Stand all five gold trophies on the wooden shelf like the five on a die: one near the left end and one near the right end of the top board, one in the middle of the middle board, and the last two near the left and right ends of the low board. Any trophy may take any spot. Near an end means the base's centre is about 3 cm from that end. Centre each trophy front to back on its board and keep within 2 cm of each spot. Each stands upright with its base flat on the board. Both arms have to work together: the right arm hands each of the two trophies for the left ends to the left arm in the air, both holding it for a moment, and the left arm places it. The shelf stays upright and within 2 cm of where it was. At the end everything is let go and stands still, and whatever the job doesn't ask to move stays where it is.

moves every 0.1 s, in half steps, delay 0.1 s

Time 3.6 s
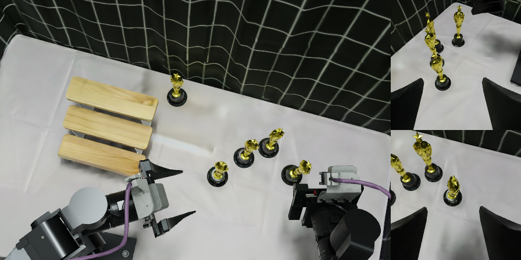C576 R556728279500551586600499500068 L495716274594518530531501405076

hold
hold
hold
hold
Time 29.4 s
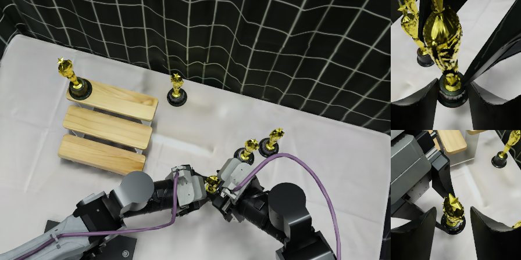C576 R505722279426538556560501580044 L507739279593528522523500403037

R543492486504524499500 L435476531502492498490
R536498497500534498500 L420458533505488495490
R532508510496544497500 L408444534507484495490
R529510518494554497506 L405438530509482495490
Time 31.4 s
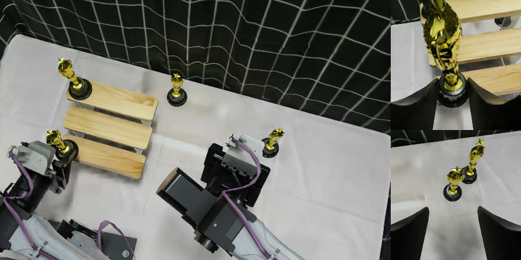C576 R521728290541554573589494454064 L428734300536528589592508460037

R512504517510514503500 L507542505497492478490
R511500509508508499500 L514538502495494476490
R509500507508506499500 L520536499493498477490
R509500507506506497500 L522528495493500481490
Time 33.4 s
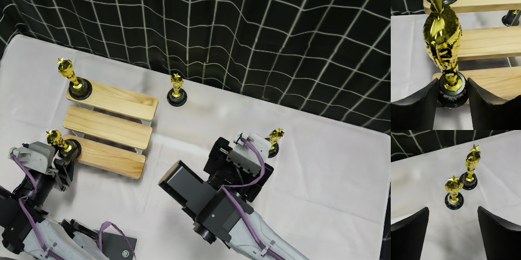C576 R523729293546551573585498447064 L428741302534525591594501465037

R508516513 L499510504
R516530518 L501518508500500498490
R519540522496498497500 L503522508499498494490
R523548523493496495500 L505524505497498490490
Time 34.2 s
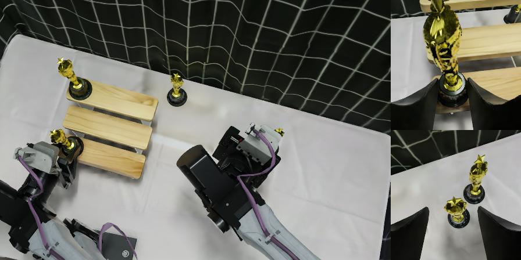C576 R528738302547548574583505444064 L428745304535522591593502464037

R507540507485492494500 L498508502496496497490
R501530504489494495500 L496508501496496499490
R498522498490494497500 L496508501496496499490
R496518499492496497500 L494506501
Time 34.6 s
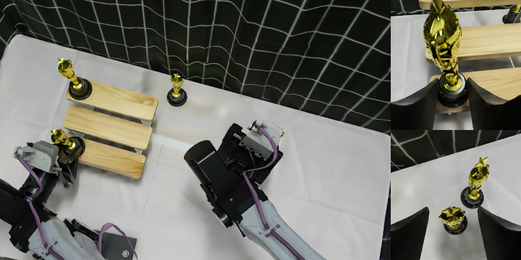C576 R530742303547549573584501445064 L429745304535523591593500464037

R496514499492496499500 L494506501
R496514499494496499500 L496504501
R496514499494496499500 L498504500
R496512499494496499500
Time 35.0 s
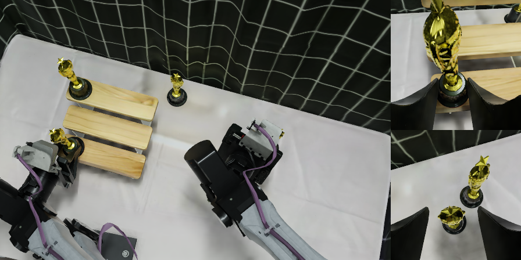C576 R530743303547550573584500446064 L428746304534524591594500465037

R496508499
hold
hold
hold
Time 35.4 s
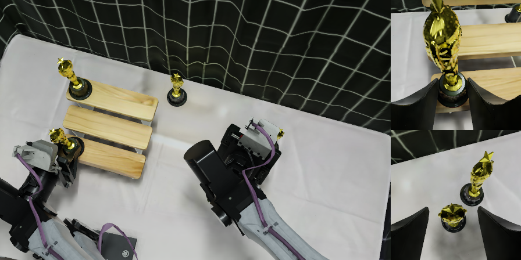C576 R529744303546552573585499447064 L428746304534524591594499465037

hold
R500498502500502500460 L500500500500500500535
R500498502502502500460 L500500500500500500535
R500498502502502500460 L500500500500500500529
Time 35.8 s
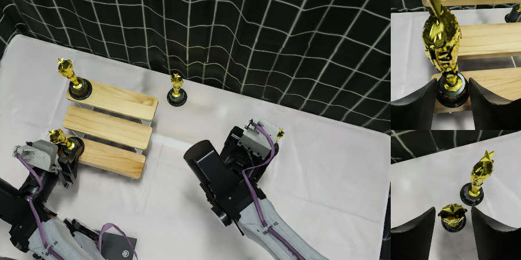C576 R529745303546552572585498448037 L428746304534524591594499465055

R500496502502500500473
R500496502502500500473
R500496502502500500473
hold
R492478503 L499492496
R484460502502498500490 L497488494
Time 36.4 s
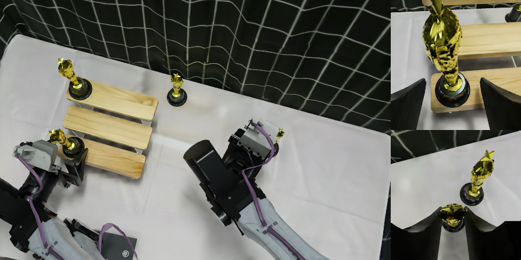C576 R529745303546552572585498448028 L428746304534524591594499465070

R465432509502488502490 L493474491
R444408517507480505490 L485456492505498509500
R416386523507464507490 L474440489504496516500
R398376525505450505490 L472432487501494520500
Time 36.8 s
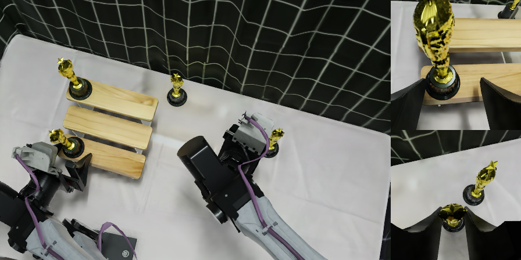C576 R525737304543552574588496452028 L430747300535528589594490467070

R384372525502438504490 L461422479490488530500
R376374522498430500490 L452418470474482536500
R367382519498424496490 L431414469463478539500
R359392520496420497490 L421418466455476538500
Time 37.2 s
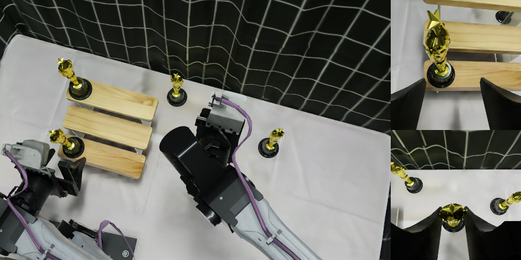C576 R508717310519550584597501478028 L428736296529540587596489473070

R357420519495418493490 L417428466453474528500
R357436517495418493490 L423436466454476522500
R361450514495422493490 L435444468468482516500
R365458514498426496490 L448450470479488513500
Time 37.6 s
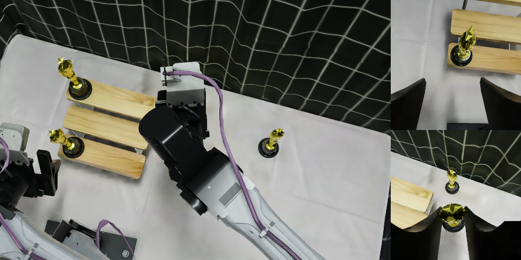C576 R488704316489551585599499513028 L418724291515562577599495485070

R377478514498434498490 L463466481491492511500
R387492515498438498490 L475476491498498512500
R412510518500450500490 L485482496499500510500
R434522521501462504490 L488482498501500510500
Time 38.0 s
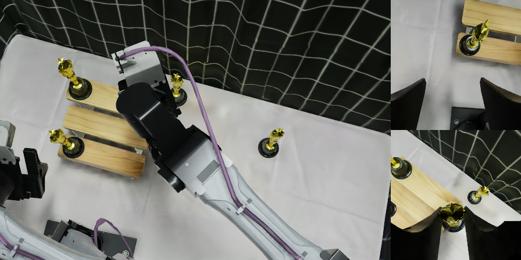C576 R473702320469554579593497538028 L414721288511567573599496489070

R464524519501474504490 L490482497501500508500
R484530518500484502490 L492482497503498506500
R491532511498488500490 L492486499
R493536505496490499490 L496494501
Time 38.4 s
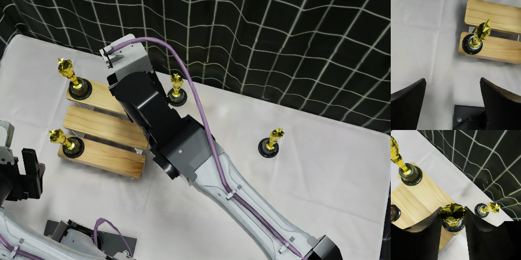C576 R467706324459551575587498549028 L413719288509568573599499490070

R492528499496490499490 L498496500
R492520497496492501490
R489512495498492500490
R489512495498492500490
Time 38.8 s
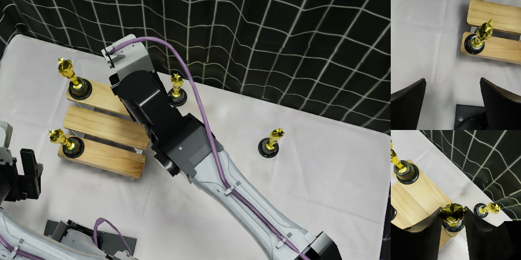C576 R467708325459552575587497550028 L413719287508567573599500490070

R491512495496492501490
R491512495496494501490
R494512497498494500490
R496510499
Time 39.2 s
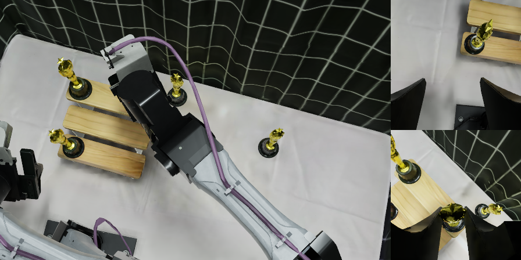C576 R466709325457552574586498552028 L413719288508567574599499490070

R498504498
hold
hold
hold
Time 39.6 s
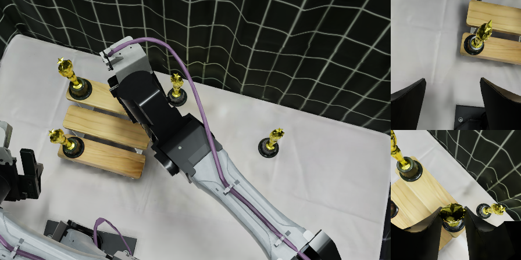C576 R466710325456553572585498553028 L413719288508567574599499490070

R500498502500502500539
R500498500500502500539
R500498500500502500532
hold
hold
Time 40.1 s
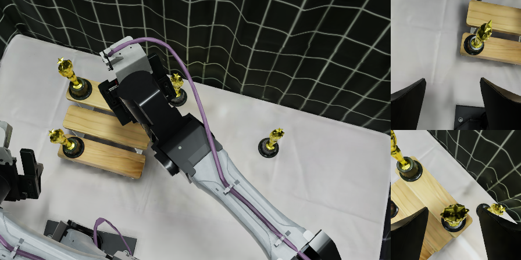C576 R466710325456553572585498553065 L413719288508567574599499490070

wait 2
R510490487
R521482473
R546476454500502502500
R571466438502504504500
R602464432507510505500
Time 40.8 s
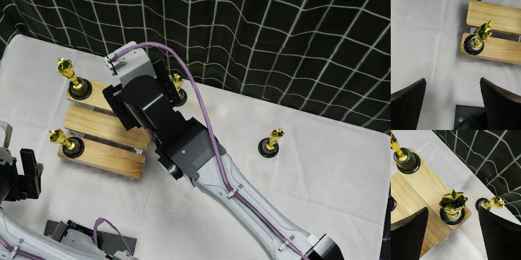C576 R469711321457555571585498553065 L413719288508567574599499490070

R623476436509514507500
R642500445507518507500
R647512451509520505500
R647522453509520505500
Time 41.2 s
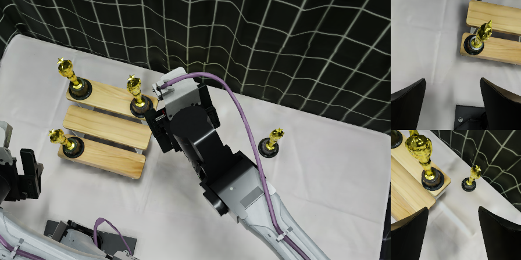C576 R490710311461552576589498546065 L413719288508567574599499490070

R643526453509518505500
R639530454508518503500
R635536452508516503500
R625540455508514503500
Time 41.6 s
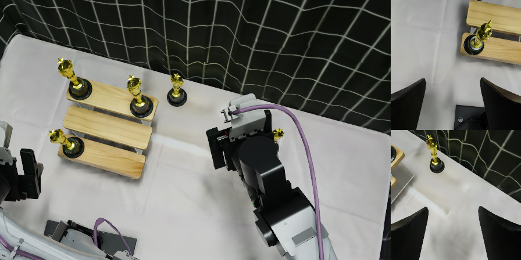C576 R516715304473549583595499532065 L413719288508567574599499490070

R617540456508510501500
R594542466506506501500
R575544474506502501500
R541546491504496499500
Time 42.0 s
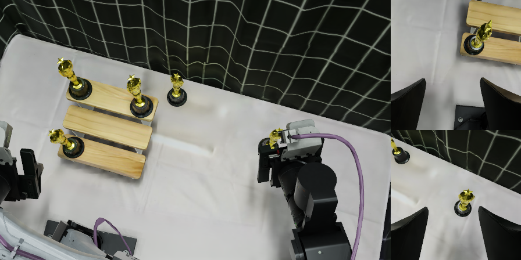C576 R539722298485545588598500518065 L413719288508567574599499490070

R518546502504492499500
R500528502502490500500
R496518497500492500500
R493510495500494500500
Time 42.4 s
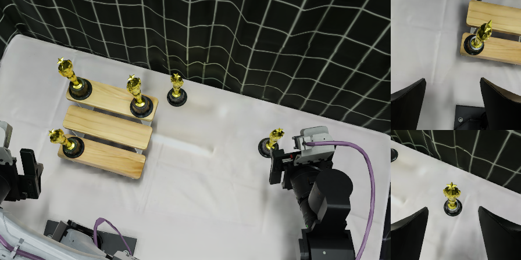C576 R544726298485543589598500517065 L413719288508567574599499490070

R495508495
R498508496
R498506496
R498504496
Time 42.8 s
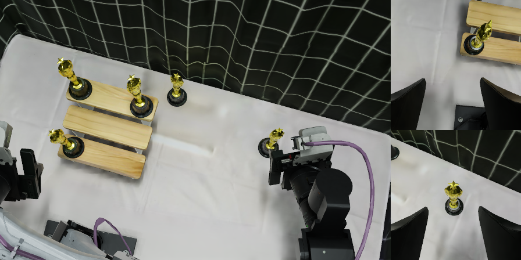C576 R543727298483544588598500519065 L413719288508567574599499490070

hold
hold
hold
hold
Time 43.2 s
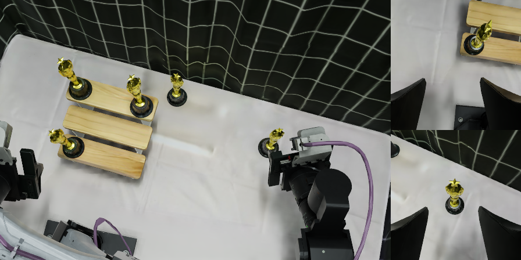C576 R543728298483544588598500519065 L413719288508567574599499490070

R499510508
R496520517
R493536525
R494552529
R492562533494500499500
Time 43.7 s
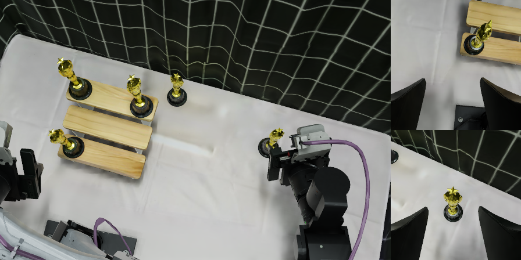C576 R543729301483540590598499520065 L413719288508567574599499490070

R490562534494502499500
R492556529494502501500
R495550523494504501500
R496536517494504501500
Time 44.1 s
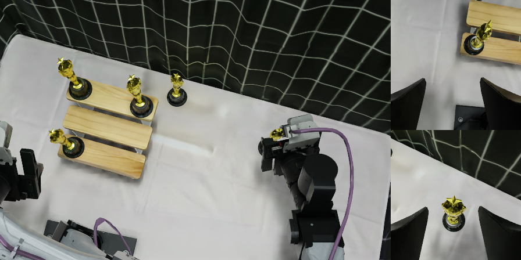C576 R541739308481542589598499522065 L413719288508567574599499490070

R496530513494504501500
R499518508496504501500
R500512502
R500508500
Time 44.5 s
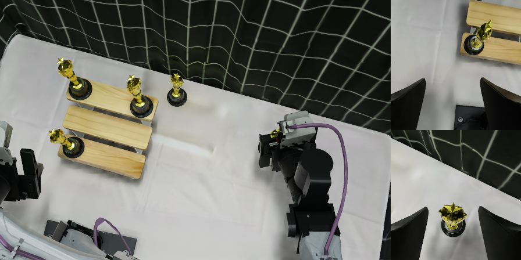C576 R541743310480543588598499522065 L413719288508567574599499490070

R500506500
R500504500
R500506500
R500504500
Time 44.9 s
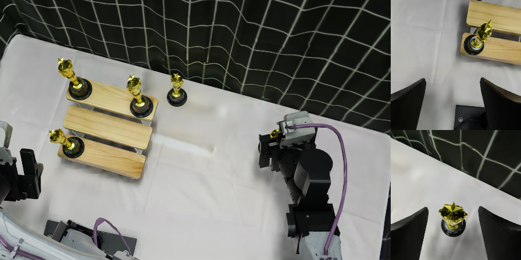C576 R541743310481543588598499522065 L413719288508567574599499490070

R500504500
hold
hold
hold
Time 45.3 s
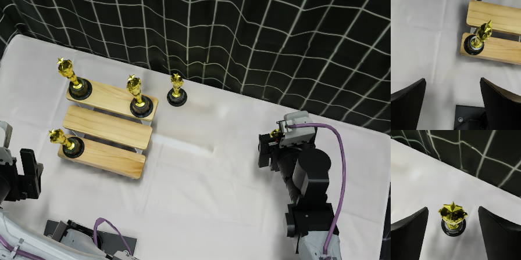C576 R541744310482543588598499520065 L413719288508567574599499490070

hold
R500500500500500500460
R500500500500500500460
R500500500500500500460
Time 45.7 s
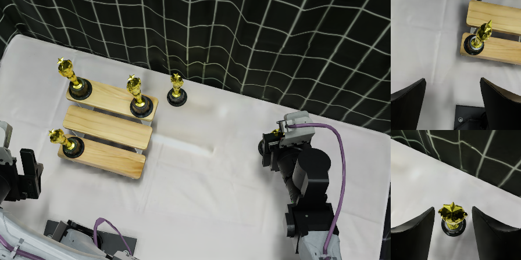C576 R541744310482544588598499520038 L413719288508567574599499490070

R500500500500500500472
R500500500500500500473
R500500500500500500473
R490482499
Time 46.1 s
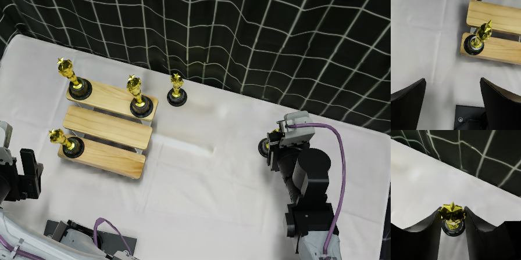C576 R541744310482544588598500520028 L413719288508567574599499490070

R480464499
R453438494500498500490
R435414496504498501490
R407390498510498503490
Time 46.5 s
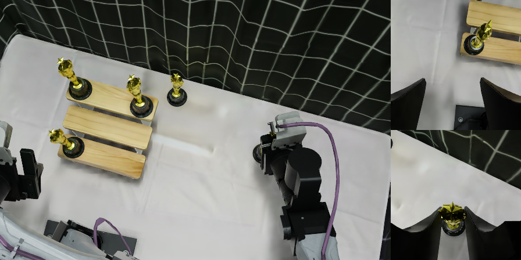C576 R535743306480549585597499523028 L413719288508567574599499490070

R393376500515502504490
R380378495515504504490
R380384493513508506490
R376396496511510507490
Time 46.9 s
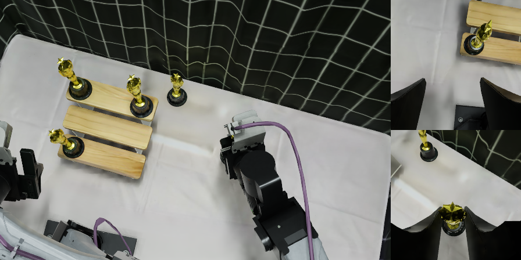C576 R513729303473548583595498532028 L413719288508567574599499490070

R375404498509512507490
R371410503509512507490
R366414509509512507490
R365422520507512507490
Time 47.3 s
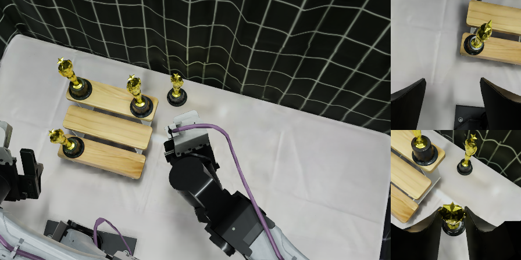C576 R491719300470548583593497535028 L413719288508567574599499490070

R364432528507512507490
R376444536507512509490
R382454542507510509490
R401468547505508507490
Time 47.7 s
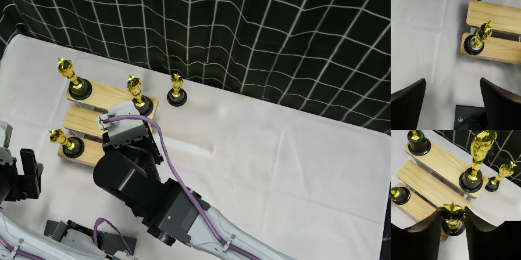C576 R463712303471547583594497535028 L413719288508567574599499490070

R410480552505506505490
R438500550505506505490
R456514548505504505490
R479518543505504505490
